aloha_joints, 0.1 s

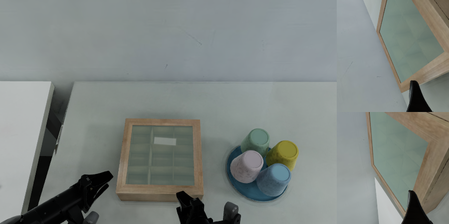R joints 97 91 -26 87 -56 67, 156 -25 111, 79 39 -47, -50 -1 -86, 42. L joints 13 61 -4 80 -54 54, 206 168 135, 63 -65 -43, -21 39 -90, 40. Camera 3 5 763, 55 0 -84, -1 -100 -1
[0.233, 1.061, -0.071, 1.405, -0.939, 0.935, 0.41, 1.689, 1.586, -0.452, 1.526, -0.973, 1.176, 0.42]

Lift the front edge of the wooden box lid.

[0.309, 1.116, -0.089, 1.486, -1.043, 0.958, 0.40, 1.748, 1.678, -0.486, 1.583, -1.062, 1.216, 0.41]
